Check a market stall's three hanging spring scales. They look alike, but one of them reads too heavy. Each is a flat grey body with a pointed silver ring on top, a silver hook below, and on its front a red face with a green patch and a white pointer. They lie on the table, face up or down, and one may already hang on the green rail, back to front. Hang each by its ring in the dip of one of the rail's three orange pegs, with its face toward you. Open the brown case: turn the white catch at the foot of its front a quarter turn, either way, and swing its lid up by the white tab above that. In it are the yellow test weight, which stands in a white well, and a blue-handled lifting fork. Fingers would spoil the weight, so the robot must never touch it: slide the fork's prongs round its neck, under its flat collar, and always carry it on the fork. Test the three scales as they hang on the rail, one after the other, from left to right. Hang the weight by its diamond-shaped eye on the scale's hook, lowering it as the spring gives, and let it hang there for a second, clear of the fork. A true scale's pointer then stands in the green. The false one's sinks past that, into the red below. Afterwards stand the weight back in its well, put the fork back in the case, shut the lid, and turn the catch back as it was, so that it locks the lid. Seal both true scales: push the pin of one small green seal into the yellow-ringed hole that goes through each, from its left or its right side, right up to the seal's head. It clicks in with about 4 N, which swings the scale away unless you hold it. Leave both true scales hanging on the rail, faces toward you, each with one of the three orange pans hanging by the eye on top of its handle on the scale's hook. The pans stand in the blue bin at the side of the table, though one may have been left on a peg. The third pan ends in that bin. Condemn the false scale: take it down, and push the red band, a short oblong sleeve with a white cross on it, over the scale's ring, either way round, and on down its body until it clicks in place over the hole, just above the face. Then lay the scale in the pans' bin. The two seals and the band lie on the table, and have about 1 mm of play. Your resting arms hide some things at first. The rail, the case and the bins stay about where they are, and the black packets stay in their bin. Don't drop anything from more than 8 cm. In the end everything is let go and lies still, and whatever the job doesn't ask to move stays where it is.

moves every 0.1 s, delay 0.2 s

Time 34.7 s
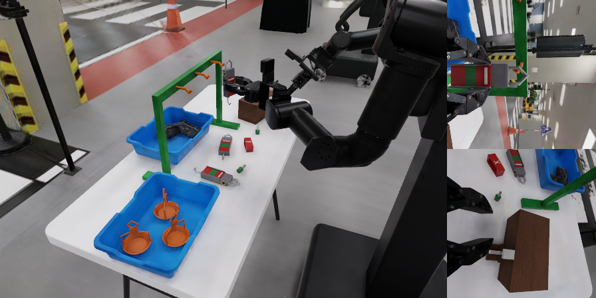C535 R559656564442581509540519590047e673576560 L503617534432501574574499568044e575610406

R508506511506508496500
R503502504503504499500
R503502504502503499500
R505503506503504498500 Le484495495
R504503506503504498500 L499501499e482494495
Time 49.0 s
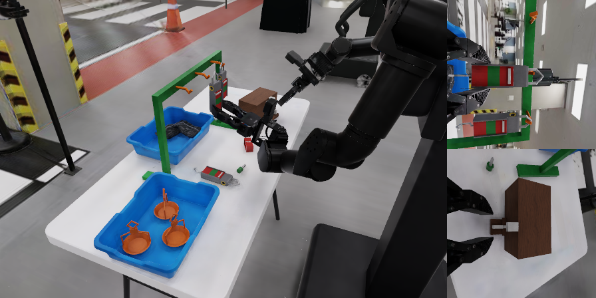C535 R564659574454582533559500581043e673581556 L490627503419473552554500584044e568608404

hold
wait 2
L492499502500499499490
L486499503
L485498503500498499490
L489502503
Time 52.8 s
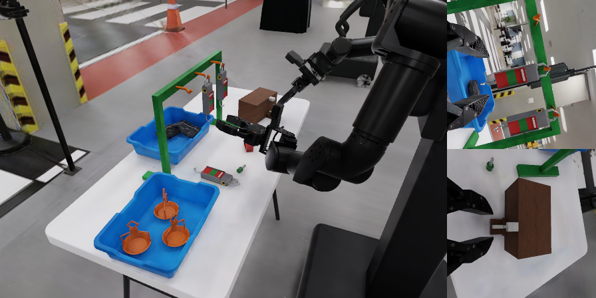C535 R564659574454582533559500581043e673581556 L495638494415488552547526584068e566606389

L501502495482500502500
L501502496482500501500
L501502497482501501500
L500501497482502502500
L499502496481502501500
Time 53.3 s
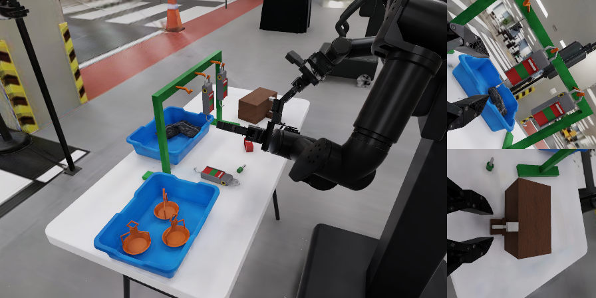C535 R564659574454582533559500581043e673581556 L495641490415507551545558568068e561602380

L500502496481503501500
L500502497482503501500
L499503496482504501500
L499502497482505501500
L498502496482505502500
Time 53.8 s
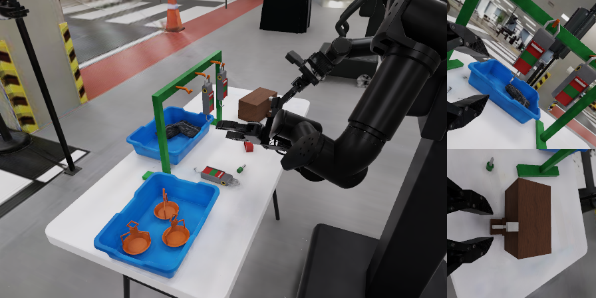C535 R564659574454582533559500581043e673581556 L495645487417525550547578541068e555597379

L499502497482506502500
L499503496482506501500
L498503496482507501500e483488507
L498503496482508501500
L499504495482507501500
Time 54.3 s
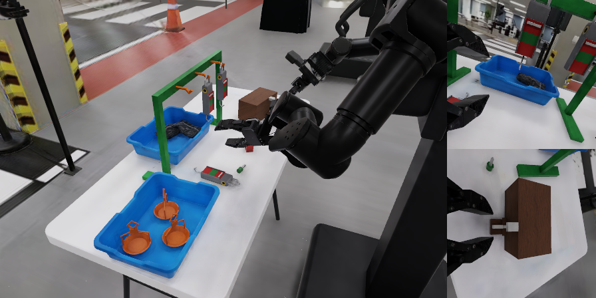C535 R564659574454582533559500581043e673581556 L494648484422540547549587506068e546591381

L498502496483508501500
L498502498483509500500
L497503496483510501500
L497502497484511501500
L497504495483511500500
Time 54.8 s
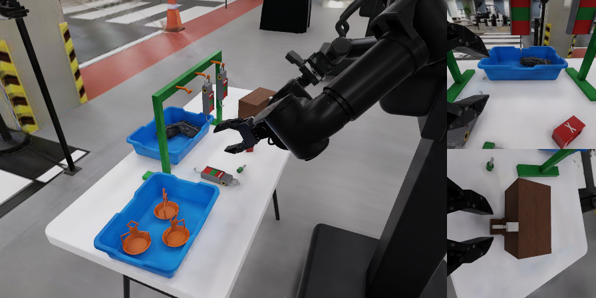C535 R564659574454582533559500581043e673581556 L494651481428556542547583471068e535580386

L496502496483511501500
L496502496484512500500
L497503496485512499500
L495503495485512500500
L495504495485513500500
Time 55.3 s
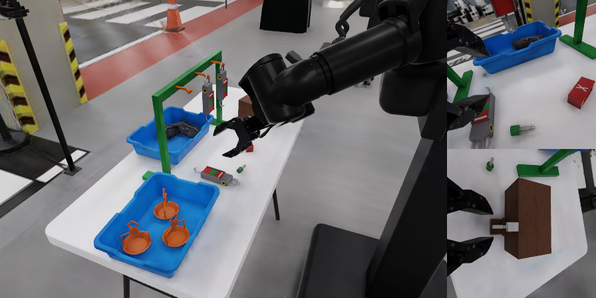C535 R564659574454582533559500581043e673581556 L493655477438569537540568439068e525564393

L494504493485513500500
L494503493485513499500
L494503494486514499500
L492503494486514499500
L493504493486514498500
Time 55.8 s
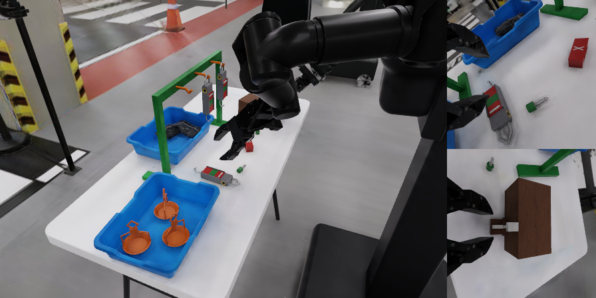C535 R564659574454582533559500581043e673581556 L493658475448579532525550417068e520549400

L493503494487515498500
L492504493488515498500
L493504493488515497500
L492504493488515497500
L491503494489515497500
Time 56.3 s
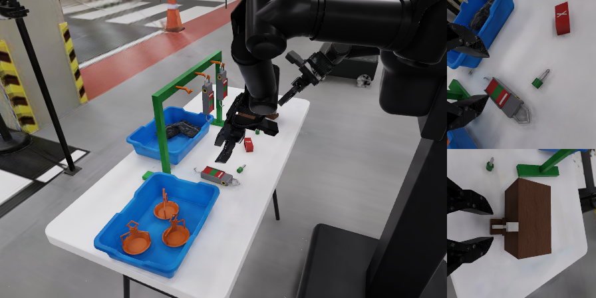C535 R564659574454582533559500581043e673581556 L492661472463590524500525403068e519536406

L492504493490515497500
L492504494490516497500
L493504494491515496500
L492502496492514496500e500505505
L493501497494510498500e499508500
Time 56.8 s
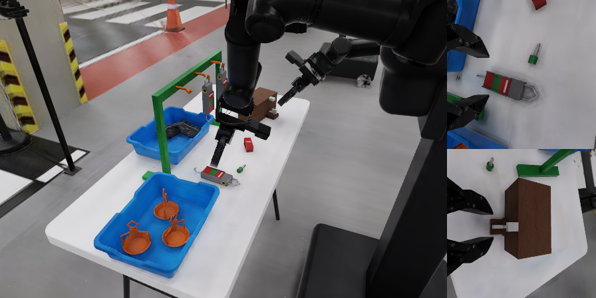C535 R564659574454582533559500581043e673581556 L491664469476596516472509404068e520532413

L495503499495509497500
L498504498494512496500
L495502498495510498500
L496501498497504499500e500507500
Le499506495
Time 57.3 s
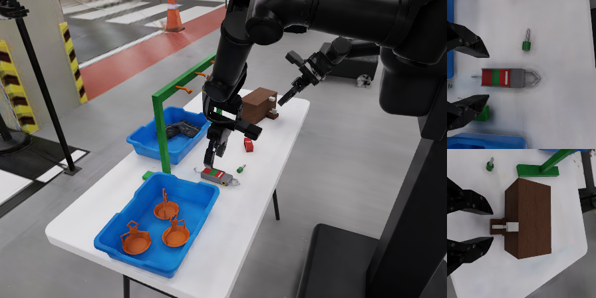C535 R564659574454582533559500581043e673581556 L489666467484598509454501411068e521534416

L500500502
L500499502
hold
hold
L499510502
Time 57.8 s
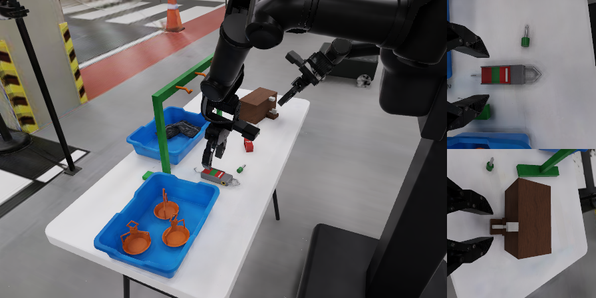C535 R564659574454582533559500581043e673581556 L488666466485599508453500412068e521537416

L499519502
L501521501
L499517500500499500500e500521495
L498514499e500520493
L501513501
L501510502
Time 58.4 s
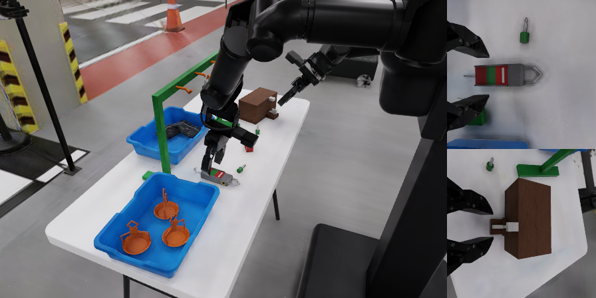C535 R564659574454582533559500581043e673581556 L487674467484598508454500411068e521544418

L501508501
L500508501
L500507500e501512495
L500506499e500512493
L501506501
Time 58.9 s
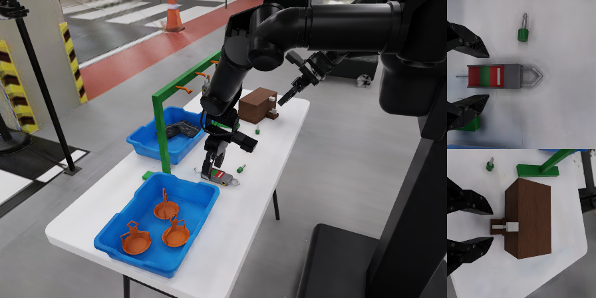C535 R564659574454582533559500581043e673581556 L487678467484598508453500412068e522549418

L501503502500499500462
L501502500500499500462
L501501500500500500471
L501501500500500499488
L501501500500500499488
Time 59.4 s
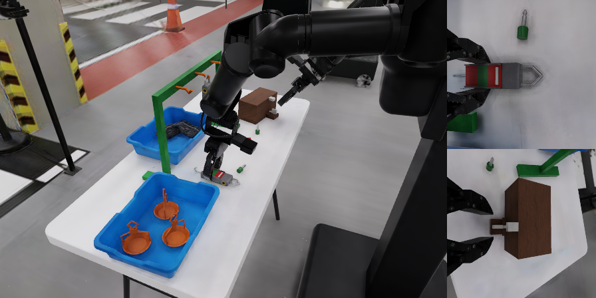C535 R564659574454582533559500581043e673581556 L487680467484598508454500411044e522551416

L501501500500500500487
hold
hold
hold
hold
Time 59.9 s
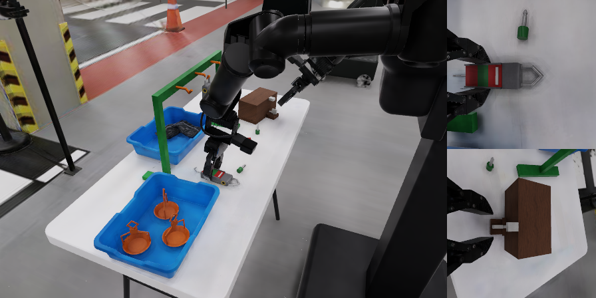C535 R564659574454582533559500581043e673581556 L487680467484598508454500411044e522550414

hold
L504484499501497500490
L506467498502494501490
L501466501505489503490
L501476504507486504490
L505486501507484504490
L504487501508483504490e500503470
L504487501509483504490e501506471
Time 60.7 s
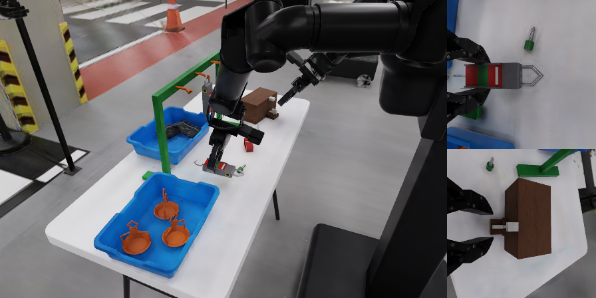C535 R564659574454582533559500581043e673581556 L489669466477597511474505403044e520544403

L505489501509482504490
L505489502509483503490
L504489502509483502490
L502489501509483503490
L503489502510484503490
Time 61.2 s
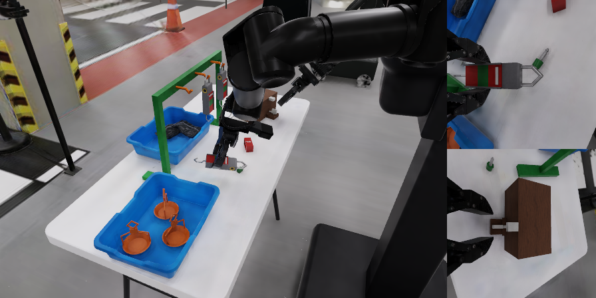C535 R564659574454582533559500581043e673581556 L490664466467593517503519402044e521547392

L504489501510484502490
L502489501510483502490
L501489502511484503490
L502489502512484503490
L502489501512484502490
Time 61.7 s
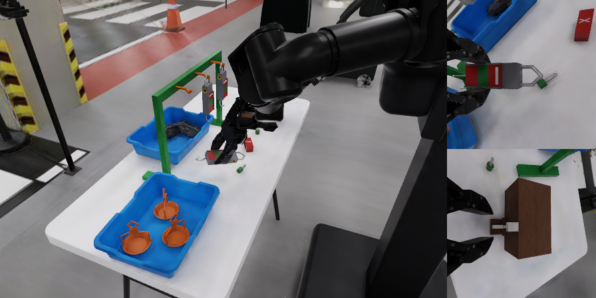C535 R564659574454582533559500581043e673581556 L491658466455587521532538414044e523554385

L501489502512485501490
L499489502513485501490
L499489502513485502490e512526490
L499489502513485502490
L500491502514485501490
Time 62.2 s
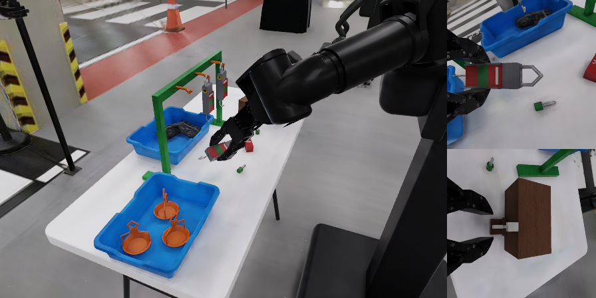C535 R564659574454582533559500581043e673581556 L491653466446580526551555434044e527563382

L498489501514485501490
L498489501514486500490
L498489502515486500490
L497490501515486501490
L497490501516487500490
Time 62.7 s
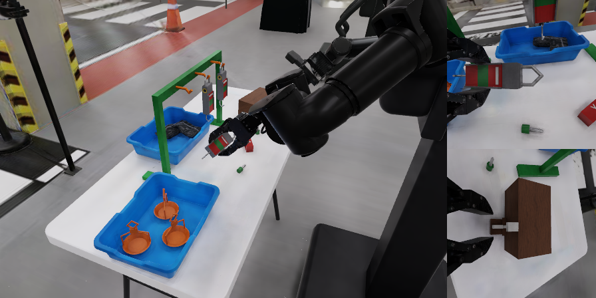C535 R564659574454582533559500581043e673581556 L491648467436571530563571468044e537579377

L497490501516487500490
L496489501516487500490
L497490502516487500490
L495490501517488500490
L496490501517489499490
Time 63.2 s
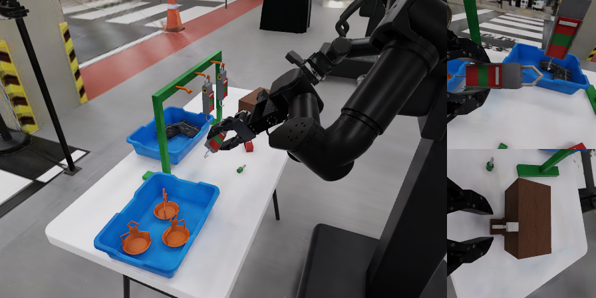C535 R564659574454582533559500581043e673581556 L489643468427561532565576504044e551592375

L495490499517488499490
L494489501517489500490e539522504
L494491501517490500490
L495493500517490499490
L493491499518490499490
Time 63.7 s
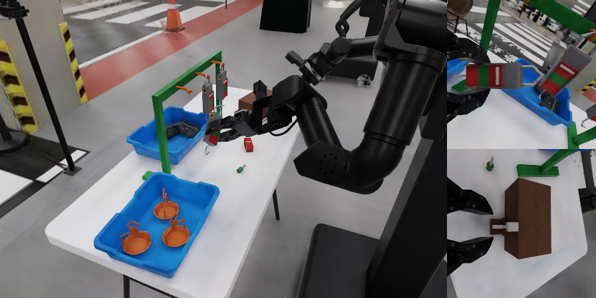C535 R564659574454582533559500581043e673581556 L487637469421550536561569539044e569603376

L492490500518490499490
L491491499518490499490
L492491500518491499490
L492492499518492499490
L491491500518493500490
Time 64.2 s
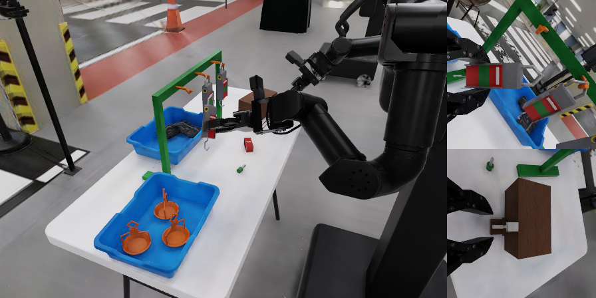C535 R564659574454582533559500581043e673581556 L484632471416539537553549569044e585609380

L490491500518493500490
L491492501518493499490
L491492501519494499490e506501504
L490491501519494499490e501500501
L489491500518495499490
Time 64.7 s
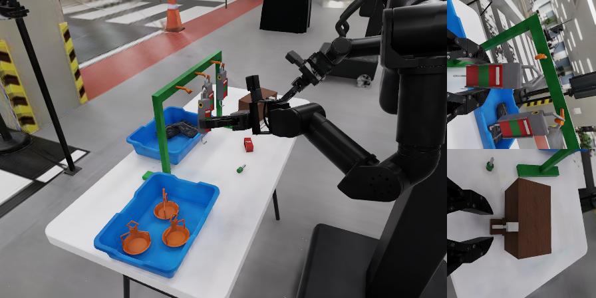C535 R564659574454582533559500581043e673581556 L481627473412526539544521587044e595611385

L490490503519495499490
L494495501510497500490
L498499500e494499496
L498499500e492499493
L499497502
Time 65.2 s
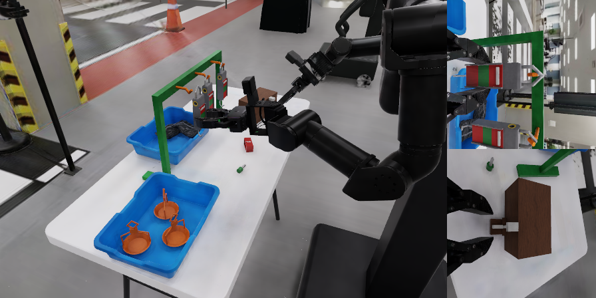C535 R564659574454582533559500581043e673581556 L478624473409518538538500592044e597612388

L500498502
L499498502
L499498502
hold
hold
hold
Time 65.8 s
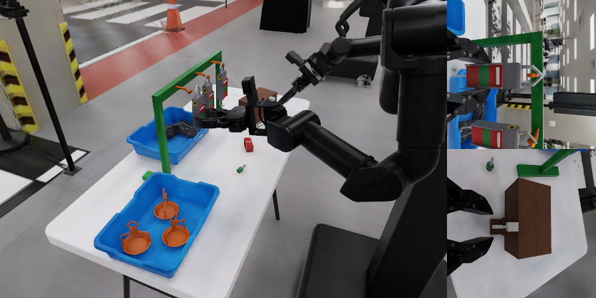C535 R564659574454582533559500581043e673581556 L477624473409518538539501592044e594611387

hold
L492500503
L486500505
L486500505500500499490
L488503502e478497494
L490503501e478496491
L492503502
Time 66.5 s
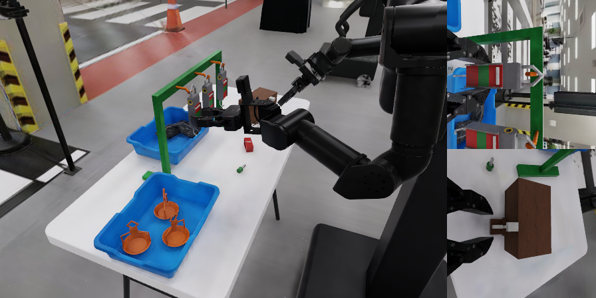C535 R564659574454582533559500581043e673581556 L473624475410519538539499592044e590612388

L497503503
L498504501
L499506501e491497494
L499506501e489497493
L499505500
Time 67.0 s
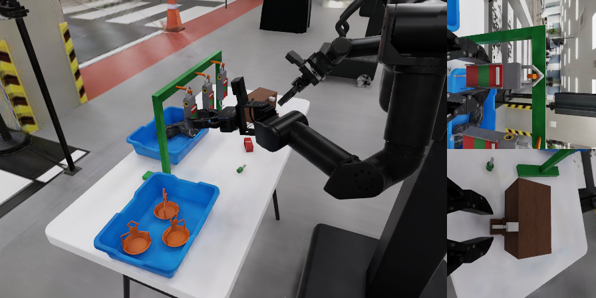C535 R564659574454582533559500581043e673581556 L471626476409519538539499592044e585611386

L500503501
L500503500500500500523
L500502500499500499523
L500502500499500499519
L500500499500500500508
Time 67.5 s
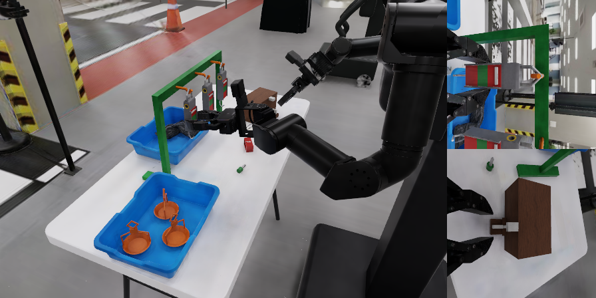C535 R564659574454582533559500581043e673581556 L470628476410519538539500592059e583610385

hold
L500502499
hold
hold
hold
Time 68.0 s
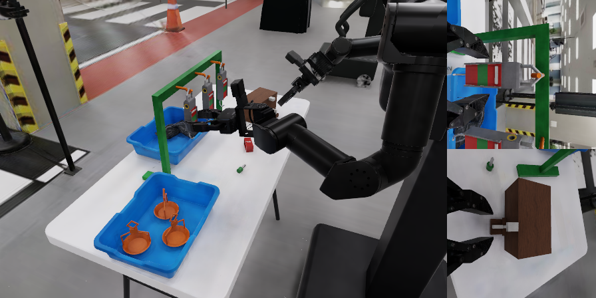C535 R564659574454582533559500581043e672582556 L470627476410519538539500592066e584610384

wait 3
R496508504500500500494 L513498494
R491517508500501500494 L526495488
R489521510500501500492 L531496485
R488521509500501500495 L529496484499500498500
R489520510500501500494 L522500478498500495500
R489521509500501500495 L516502474498501494500
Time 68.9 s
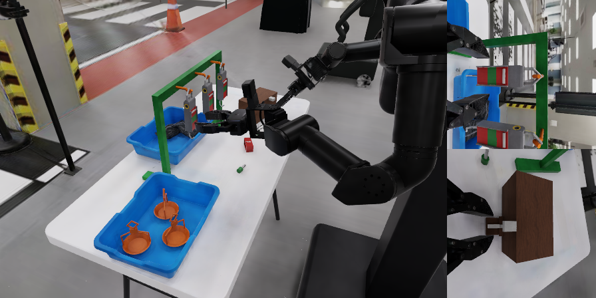C535 R560667578454582534559500580035e668585555 L481626470410520538539501592066e589608377

R493514507 L510505469496501492500
R496507503 L507507468495501491500
R498502502500500501478 L505505466496501491500
R499501500500500501478 L506507466496501491500
R500501499500492500484 L505506466495500491500
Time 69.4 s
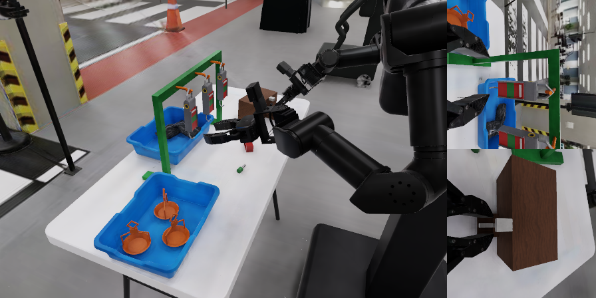C535 R557673581454582534560500580028e664588555 L487630457415535538541500591066e594603365

R501501499500484500495 L505507466495500490500
R502501500500481499500 L504506465495501491500
R502501500501482499500 L504507465495501491500
R502501500501482500500 L505508465495501491500
R502501501501482501500 L504507466495501491500
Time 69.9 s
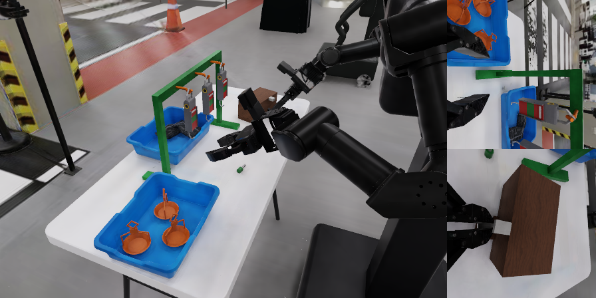C535 R556673580446581522538500593009e664582560 L491635438425556536543500590066e594596354

R502501501502482501500 L504508465494500491500
R502501501502482500500 L504507465494500491500
R502501501502482500500 L504508465495501491500
R502501502502482501500 L503508464495501491500
R502501502503482501500 L504509464495500491500
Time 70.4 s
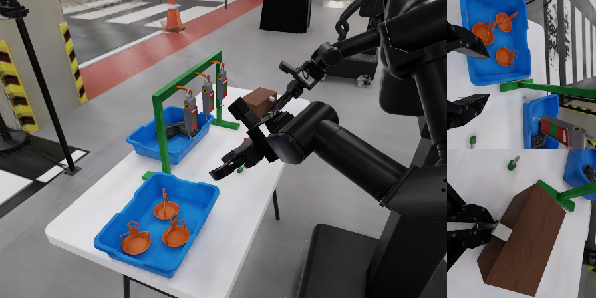C535 R556672580440580504504499600009e664574566 L494640421437571532545500589066e593589347

R502501502503482501500 L504509465495500491500
R502501502504483501500 L503506479497500494500
R502501503504483501500 L499501492
R502501503504482501500
R501501503504483501500
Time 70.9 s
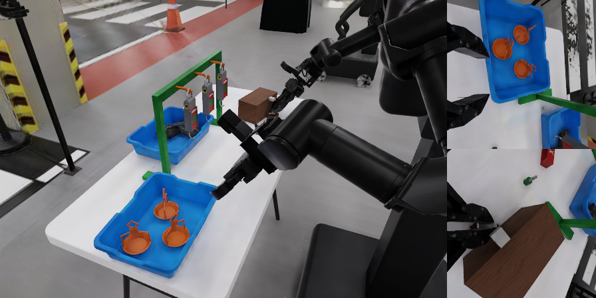C535 R556672580439578487470493595010e661571569 L496643409447580528546500589066e590584342

R501501503505483502500
R501501503505483502500
R501501504505483502500
R500501504506484502500
R500501504507484502500
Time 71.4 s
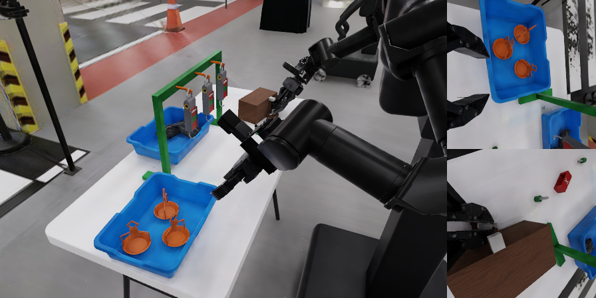C535 R557672579443578473441484579012e658573569 L496643409447580528546500589066e590584342

R500501504507484501508
R500501505504491501514
R500501505
R500500503
R499499501500501500494
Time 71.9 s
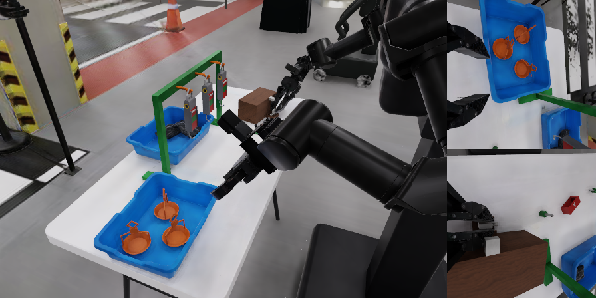C535 R557673580448579468426477563019e654575569 L496643409447580528546500589066e590584342

R499499502500501500492
R499499501500500500494
hold
hold
hold
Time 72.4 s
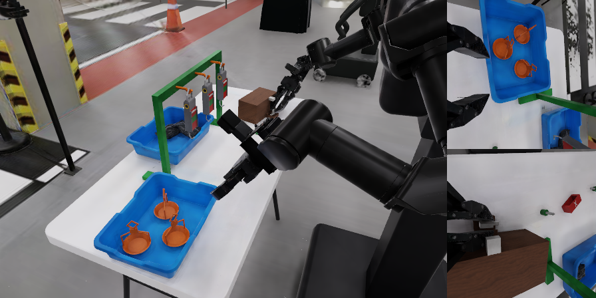C535 R557673580447579468427477564017e655573570 L496643409447580528546500589066e590584342

hold
R508489504
R516477509500501500500
R516480507499507501500
R511489499498512501500
R510496492496515501500
R507495492496516501500
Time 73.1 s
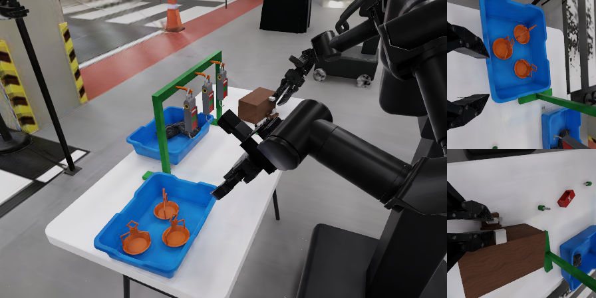C535 R560665584443577472433476570017e659566572 L496643409447580528546500589066e590584342

R507497492496516501500
R504496493496516501500
R504498493496517501504
R502497493496517502500e504489501
R503497493496516501506
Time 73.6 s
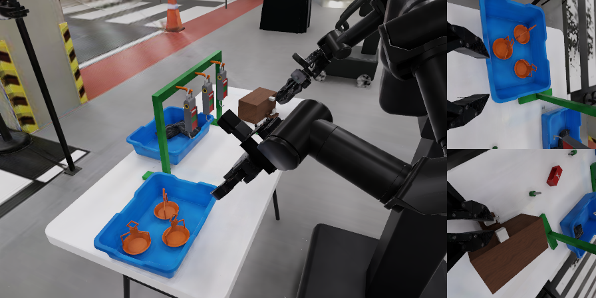C535 R561661582432573489463479591018e664554575 L496643409447580528546500589066e590584342

R502496494496516501505
R500495494497516502506
R500496494496517502505
R500496494496517502506
R499495495496517502500
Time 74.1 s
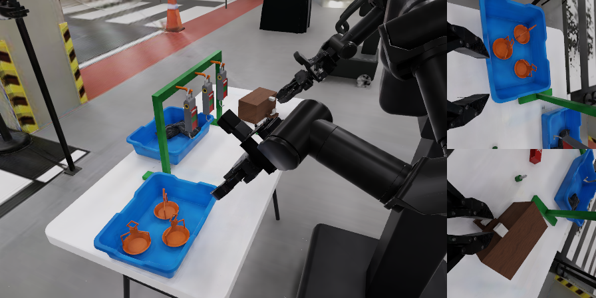C535 R561659581429570506492484598025e664551576 L496643409447580528546500589066e590584342

R499495494496517503506
R498494494496517503500
R499495493495517502506
R498494494496517503500
R497494495496517503506e511523488
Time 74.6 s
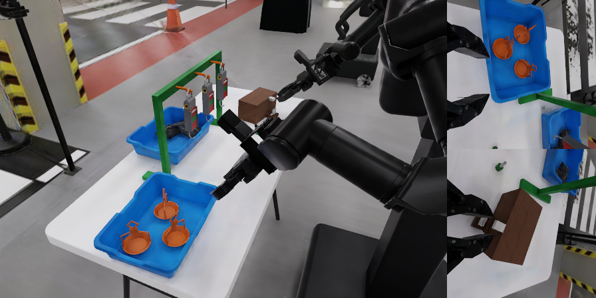C535 R561656581431568525526491596033e666553574 L496643409447580528546500589066e590584342

R496493495496517503500
R497493496496517503506
R497494496496517503500
R496495497498510502500
R497498496
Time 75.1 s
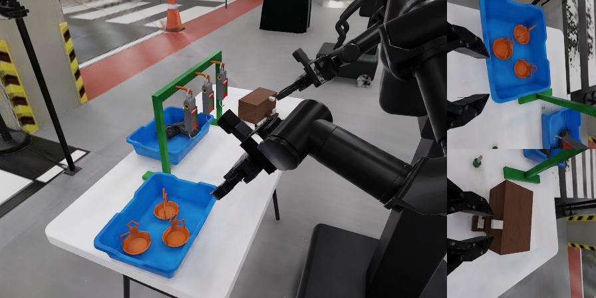C535 R561653579439567542556498583040e670564569 L496643409447580528546500589066e590584342

hold
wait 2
R495507503
R489513508
R487514512
R486513512500499501500
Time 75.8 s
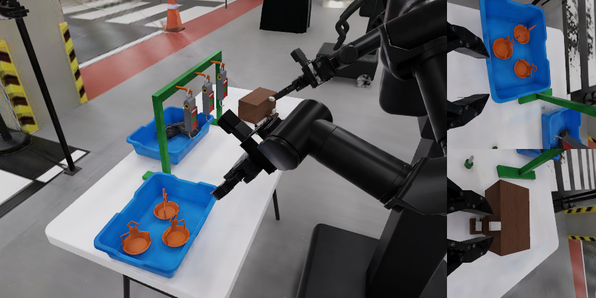C535 R558654579441567544560500580042e670569566 L496643409447580528546500589066e590584342

R491510508
R497506505
R499502502500500500475
R499501501500500500475
R500501501500500500481
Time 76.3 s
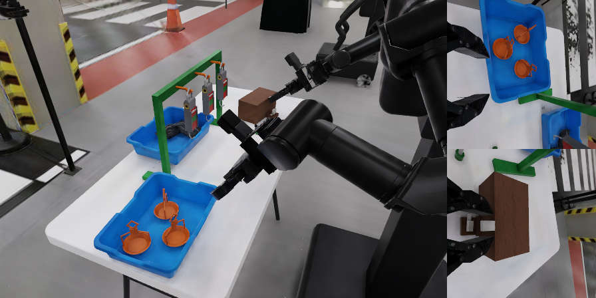C535 R554659583440567544559501581036e667575564 L496643409447580528546500589066e590584342

R500501501500500500493
hold
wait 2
R491487507498500497500
R482474514496500494500
R473465521497500495507
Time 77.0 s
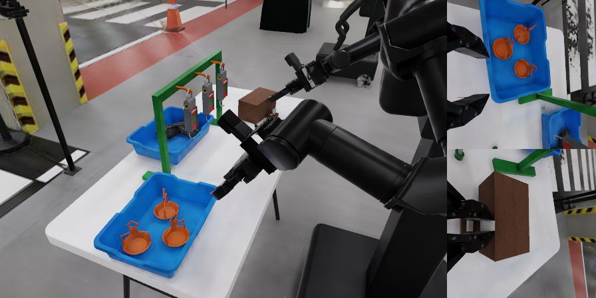C535 R554659583442570542559501580020e665575565 L496643409447580528546500589066e590584342

R469465524498500497500
R471474523498500497500
R472479522498500497500
R472485522497501496500
R472488522497501496500
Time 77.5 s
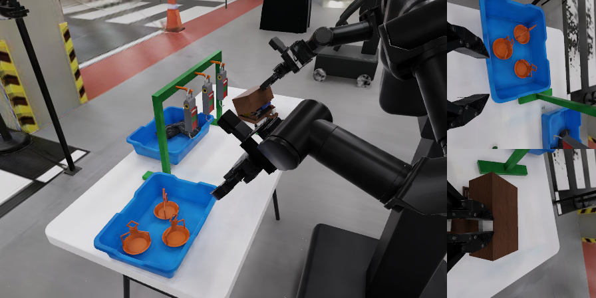C535 R541647592449578537559500581020e653573570 L496643409447580528546500589066e590584342

R472492522497501496500
R473496522497501496500
R473500522497500496500
R474503521497500496500
R477507519496501495500
